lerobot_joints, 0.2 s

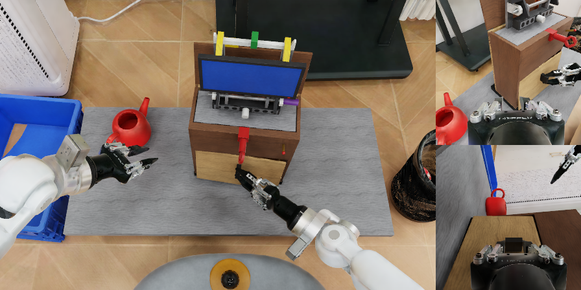R joints -63 51 -16 86 -61 15 26, 446 -26 290, 64 77 -5, 10 -2 99, 32. L joints 64 -18 -15 -120 -53 38 20, 443 180 425, 49 -56 -67, -75 -66 0, 32. Camera 84 27 1233, 43 0 -90, 0 -100 0
{"right_j1.pos": -62.9, "right_j2.pos": 51.1, "right_j3.pos": -16.0, "right_j4.pos": 86.4, "right_j5.pos": -61.2, "right_j6.pos": 14.6, "right_j7.pos": 25.9, "right_grip.pos": 32, "left_j1.pos": 63.7, "left_j2.pos": -18.4, "left_j3.pos": -15.2, "left_j4.pos": -120.3, "left_j5.pos": -53.2, "left_j6.pos": 37.8, "left_j7.pos": 19.8, "left_grip.pos": 31}

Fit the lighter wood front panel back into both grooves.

{"right_j1.pos": -60.7, "right_j2.pos": 50.7, "right_j3.pos": -16.3, "right_j4.pos": 84.4, "right_j5.pos": -61.5, "right_j6.pos": 18.2, "right_j7.pos": 26.1, "right_grip.pos": 0, "left_j1.pos": 63.7, "left_j2.pos": -18.4, "left_j3.pos": -15.2, "left_j4.pos": -120.3, "left_j5.pos": -53.2, "left_j6.pos": 37.8, "left_j7.pos": 19.8, "left_grip.pos": 31}
